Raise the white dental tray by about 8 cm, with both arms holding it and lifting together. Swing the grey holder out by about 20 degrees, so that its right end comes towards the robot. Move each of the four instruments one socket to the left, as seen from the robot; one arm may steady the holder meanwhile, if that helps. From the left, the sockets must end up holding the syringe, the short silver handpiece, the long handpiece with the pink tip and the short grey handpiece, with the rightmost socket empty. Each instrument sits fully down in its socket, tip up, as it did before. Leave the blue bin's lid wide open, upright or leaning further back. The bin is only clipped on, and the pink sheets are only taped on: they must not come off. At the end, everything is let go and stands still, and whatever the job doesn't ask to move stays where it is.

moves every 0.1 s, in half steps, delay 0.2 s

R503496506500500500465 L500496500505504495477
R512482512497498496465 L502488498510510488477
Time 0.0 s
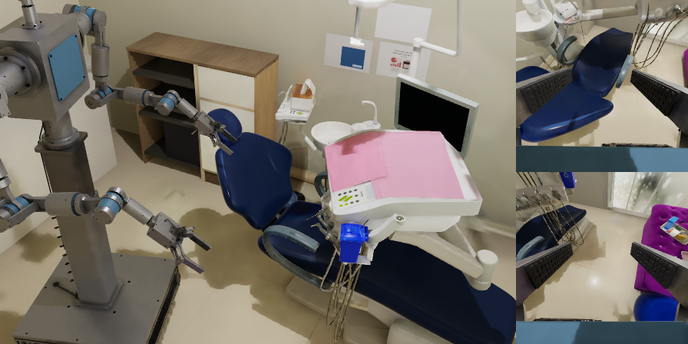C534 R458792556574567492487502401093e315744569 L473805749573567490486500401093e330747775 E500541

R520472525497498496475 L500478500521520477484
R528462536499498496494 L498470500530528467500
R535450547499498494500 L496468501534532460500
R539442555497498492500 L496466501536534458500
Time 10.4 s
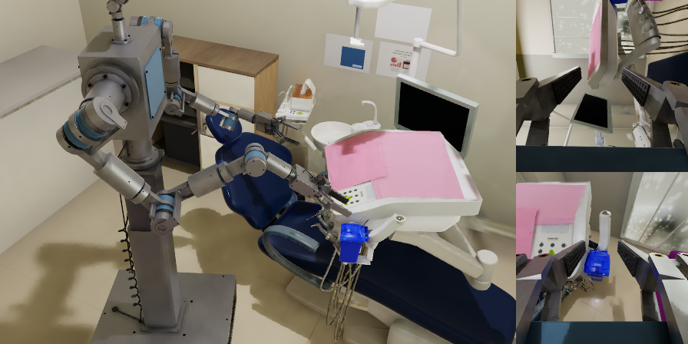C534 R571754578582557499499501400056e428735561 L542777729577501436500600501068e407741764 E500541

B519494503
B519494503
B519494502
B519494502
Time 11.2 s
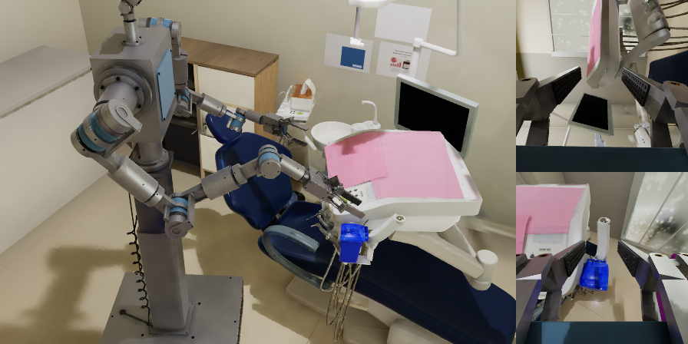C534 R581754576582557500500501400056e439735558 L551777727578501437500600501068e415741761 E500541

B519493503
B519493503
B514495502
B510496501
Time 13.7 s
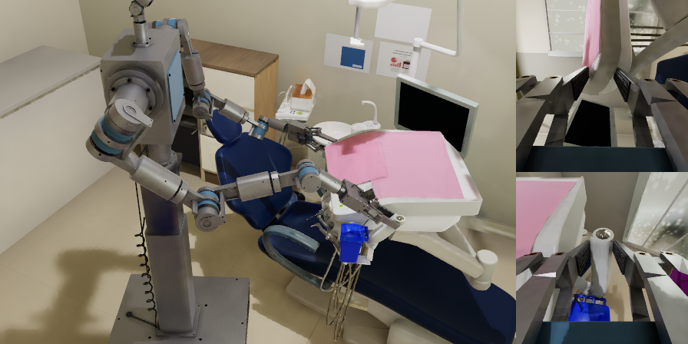C534 R608765575582557501501501400038e460726553 L577776708578500437501600501043e439740750 E500541

hold
hold
hold
R504486502 L504488502
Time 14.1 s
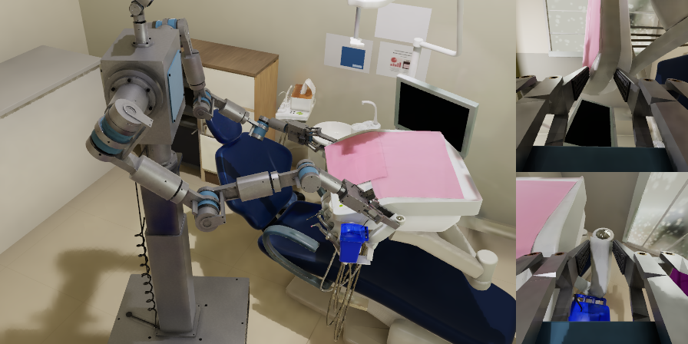C534 R608765575582557501501501400038e460726553 L577776708578500437501600500043e439740750 E500541

R508474504 L508474504
R512462505 L510464506
R514452507 L512454505
R516448507 L514450507
R516448507 L514450507
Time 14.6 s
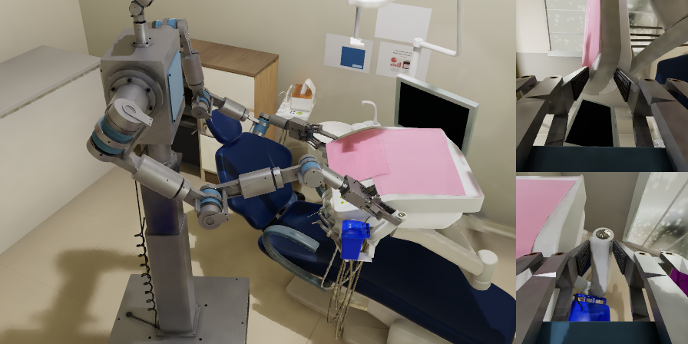C534 R610761576582558501501501400038e463724554 L578772709578501437500600501043e438740752 E500541

R516450507 L514452507
R514450507 L514452507
R512458505 L512462505
R510468504 L508470504
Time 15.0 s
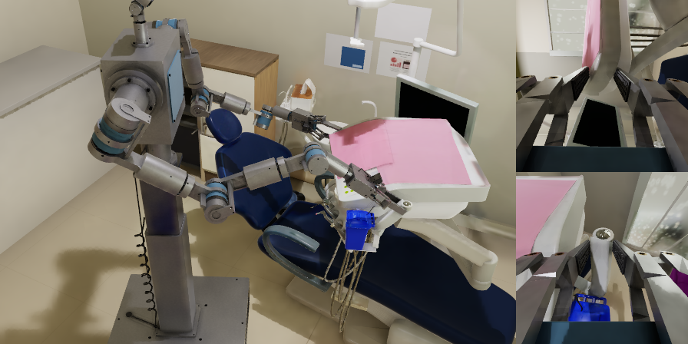C534 R612751577582558501500501400038e467720555 L581762710578501437500600501043e437739756 E500541

R506484502 L504484502
R504492502 L502494502
hold
hold
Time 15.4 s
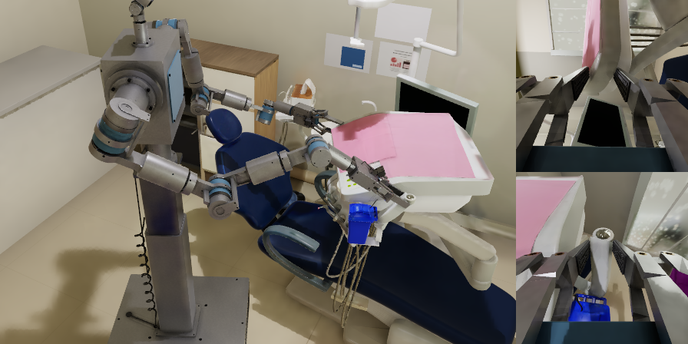C534 R614746578582558501500501400038e469717556 L583757711578500437500600501043e437738758 E500541

R502498500500500498514 L500498500500500500519
R502498500500500498514 L500498500500500500519
R502496500498500498513 L502498502500500500518
L500500500502500498505
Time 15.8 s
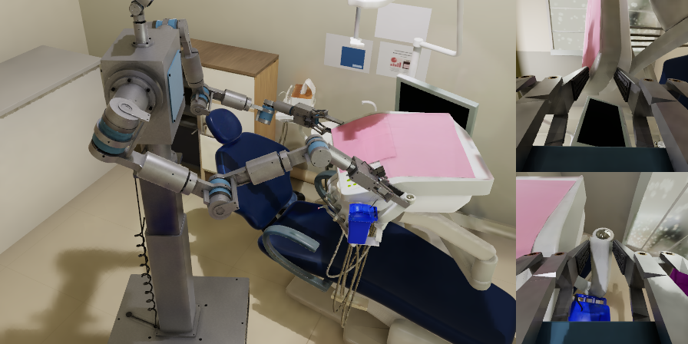C534 R614746578582557501500501400043e469717556 L583756711578500437499600500050e437738758 E500541

hold
hold
hold
R482500501 L488500511
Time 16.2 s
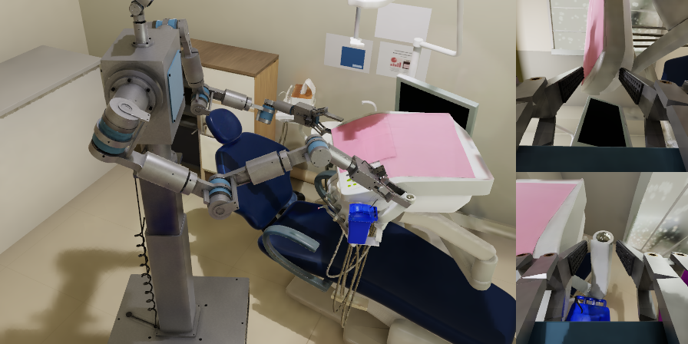C534 R615745578582557501500501400050e469717556 L583756711578500437500600500060e437738758 E500541

R464496500 L475502521
R426498497502498496500 L452502540
R398496494502496492500 L434502553
R379512489501492480460 L440512539490496506500
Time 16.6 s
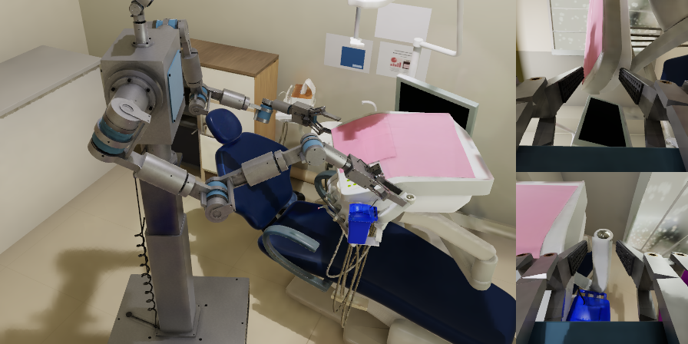C534 R609743578583555501501502400050e463722555 L579756714578500437500600500060e433739759 E500541

R375518487503488468460 L451516520480490509500
R373534483502486460461 L468524493465482513500
R375536481504484454481 L479532475451476520500
R391564480502486460500 L483536465445474522500
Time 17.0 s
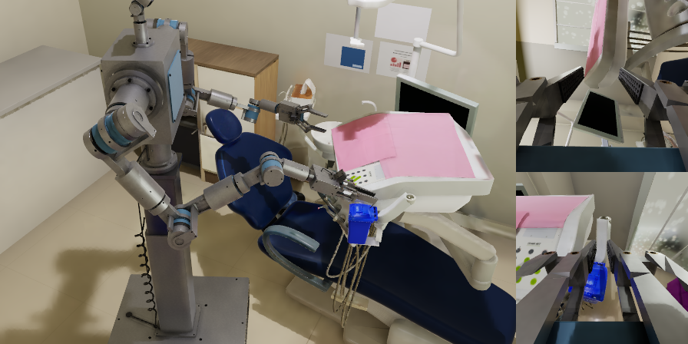C534 R586744577592538508508502400009e436740546 L568757721581497442496599489060e420741758 E500541

R409584479503488466500 L483536465445472522500
R447588488501492480500 L483536465443472522500
R480588491500496492500 L481536465443472522500
R496556498 L488538462443472523500
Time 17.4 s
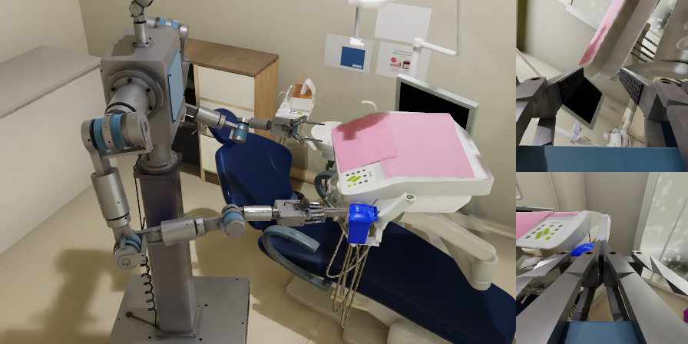C534 R566757572598511517517501402000e405747530 L565764714592491461487586450060e409746736 E500541

R500536500 L496540458443472523500
R500514500 L510542450443472523500
L521542443443472523500e504482420
L535542434443472523500e517498475
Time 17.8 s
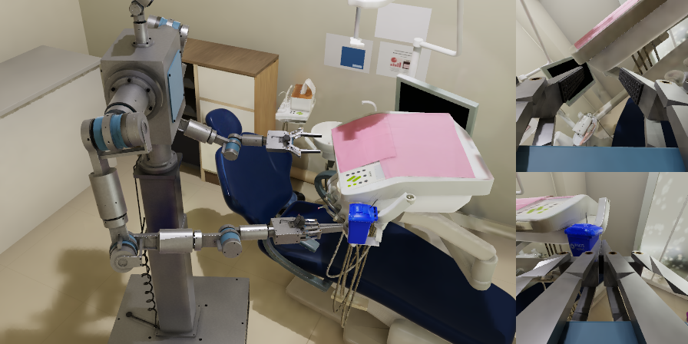C534 R564768570598509518518500402000e402747528 L563772705599496484489555417060e404745711 E500541

L545554422435472525500
L546558412433474527500
L548560402433476527500e572506503
L538554408443482525500e566504503
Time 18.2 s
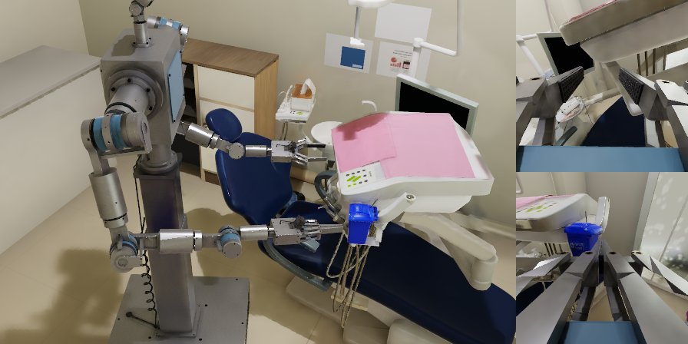C534 R564768570598509518518500402000e402747528 L569778699600504502501529404060e407743702 E500541

L527548427457486522500e554502502
L512526459476494511500e530500501
L504506492494498502500
hold
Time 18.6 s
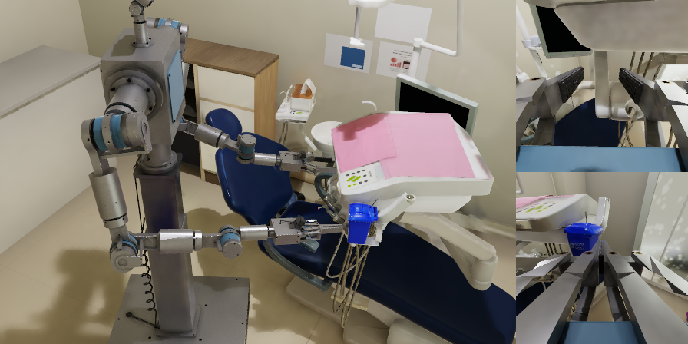C534 R564768570598509518518500402000e402747528 L575785686598517510510501400060e416744702 E500541

hold
hold
hold
R506500504 L516502501
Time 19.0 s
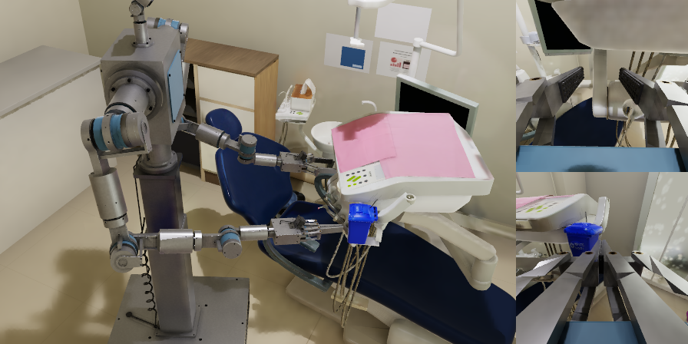C534 R564768570598509518518500402000e403747529 L575786686598518510510500401060e418744702 E500541

R512498507 L532506505
R527498515500502502500 L560508509e574504539
R537500520 L579512513e600498550
R537500516 L583508514
R532500509 L577506511
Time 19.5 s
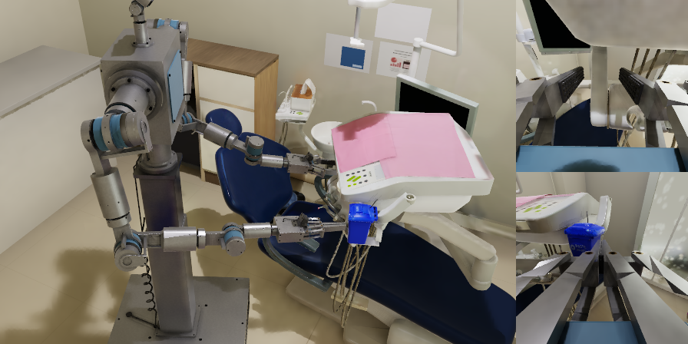C534 R568768573598509518518501402000e406747531 L584788687598518510510500401060e427743705 E500541

R524500505 L556502506
R516500505 L538500504e557484524
R506500502 L516500503e531492521
L506498506
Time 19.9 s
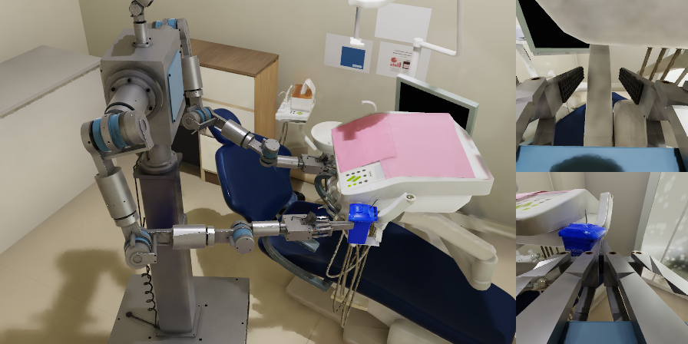C534 R574768574598510517517500402000e411747533 L597790688598518510510500401060e444740710 E500541

L500500500500500500460
L500500500500500500460
L500500500498500500460
L500500500500500500460
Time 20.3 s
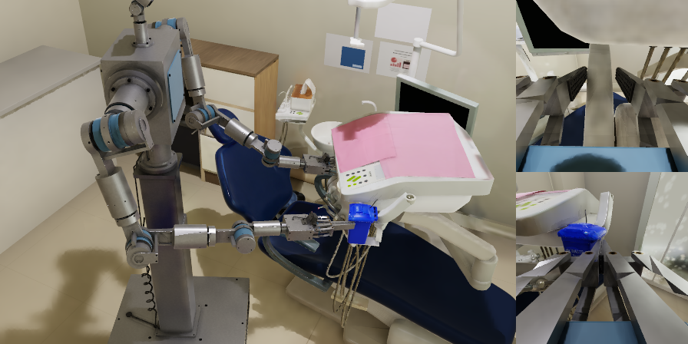C534 R574768574598510517517500402000e412747533 L598790689598518510510501401045e448739712 E500541

L500500500500500500460
L504502498498500500460
L500504498
L500498492
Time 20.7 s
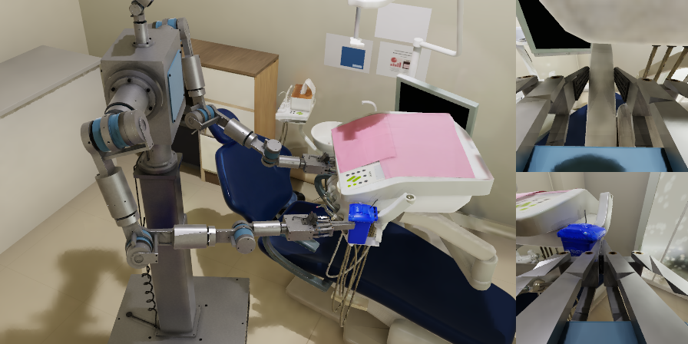C534 R574768574598510517517500402000e412747533 L598791690598517511511502401041e447740712 E500541

L502498492
hold
hold
hold
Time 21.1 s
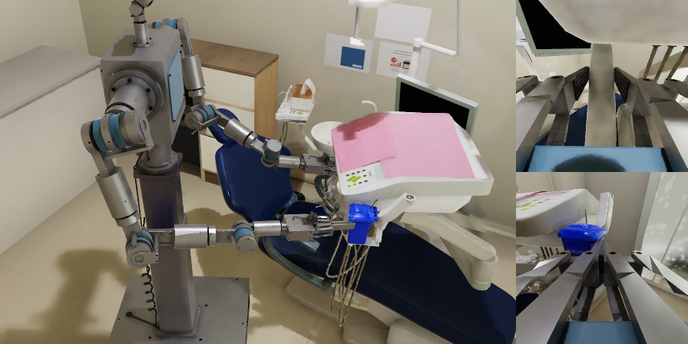C534 R574768574598510517518500402000e412747533 L598791690598518511511502401041e447740712 E500541

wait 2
R500490502
R498480506
R500468504
R502460500 Le511500520
R510454504 L498500508500506500490e500508546
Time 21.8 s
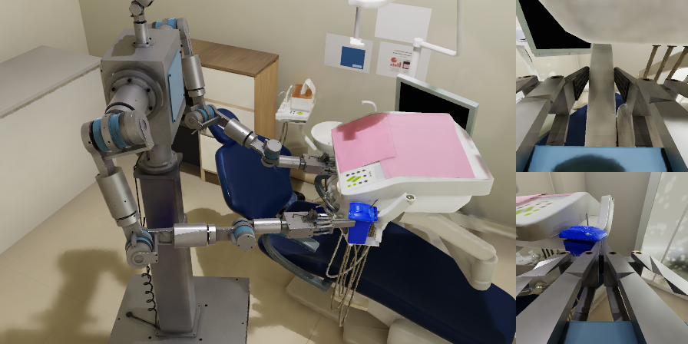C534 R574766575598510518518501402000e412747533 L598791690598518511511502401041e447740713 E500541

R520448507 L497500518500514500490
R529452513 L497502524502520500490
R535456514 L497504526502522500490
R543462514 L497506528502522502490
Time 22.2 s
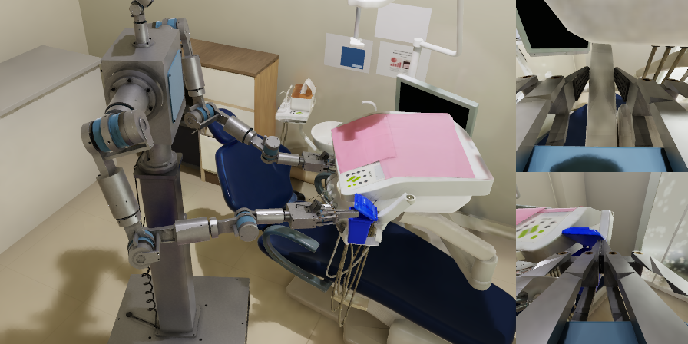C534 R577756575598510517517501401000e415747533 L598791692598518504504501400041e446741721 E500541

R549466512 L497504528502522502490
R548472506 L499502528502522500490
R544484500 L501502530502520500490
R536490498 L501502524502518500490
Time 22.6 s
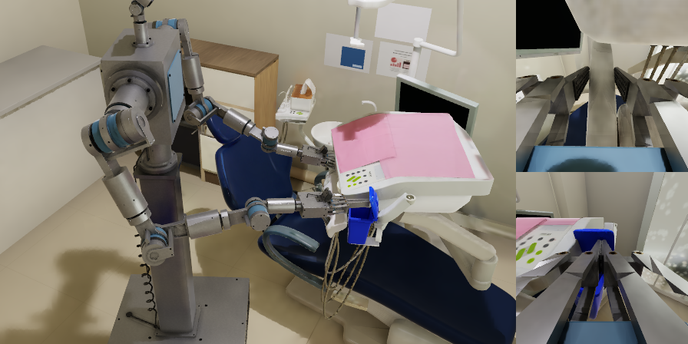C534 R586748578598509518518501402000e424745534 L598791698598518488488500401041e444742736 E500541

R528494497 L501502518504516500490
R514496499 L501502512504508500490
R504498500 L498502506
hold
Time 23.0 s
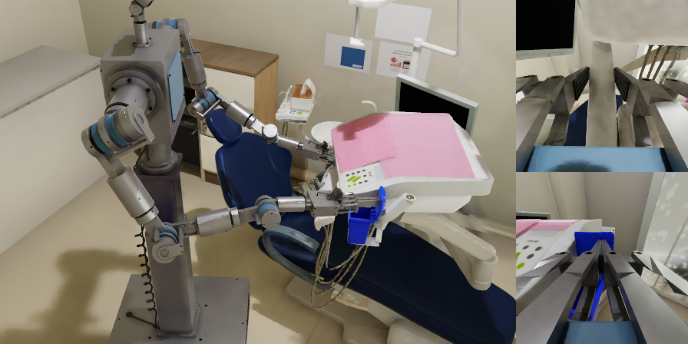C534 R593747578598510517517501402000e431744534 L598790702596518477476500403041e447739749 E500541

hold
hold
hold
hold
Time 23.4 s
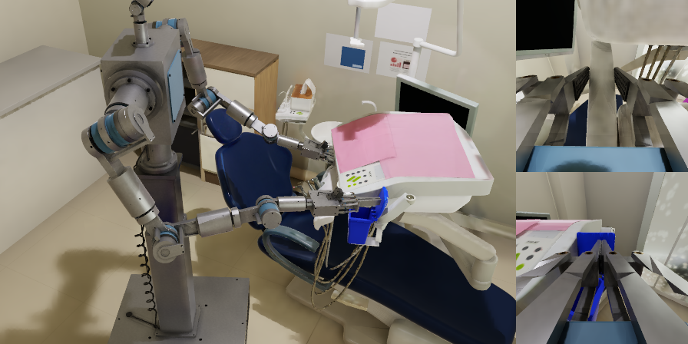C534 R593747578598510517518501402000e431743534 L598790702595518476476500403041e447738749 E500541

hold
hold
hold
hold
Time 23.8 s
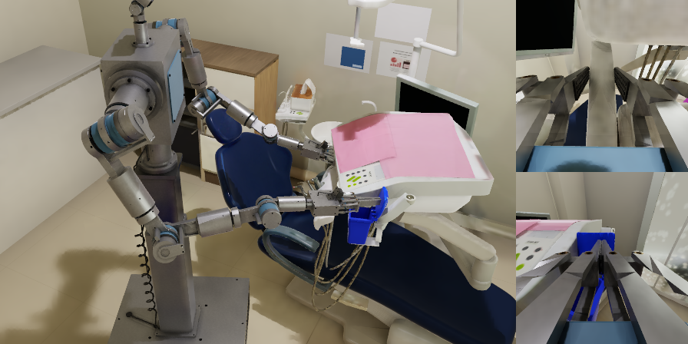C534 R593747578598509517517501402000e431743534 L598790702596518476476500403041e447738750 E500541

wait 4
L500500502500500500515
L500500502500500500515
L500500500500500500514
L500500500498500500505
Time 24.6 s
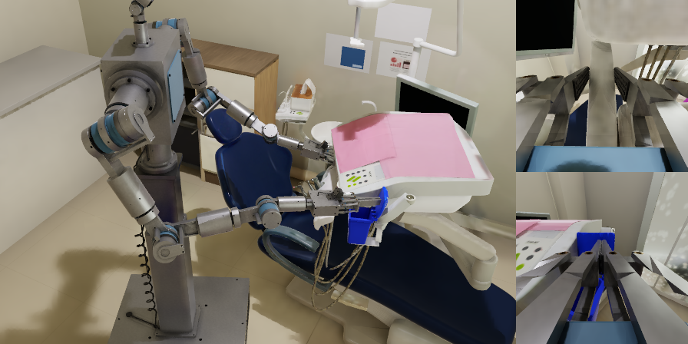C534 R593747578598509517518501402000e431743534 L598790702596518476476501403046e448738750 E500541

hold
hold
hold
R486500499 L484496505
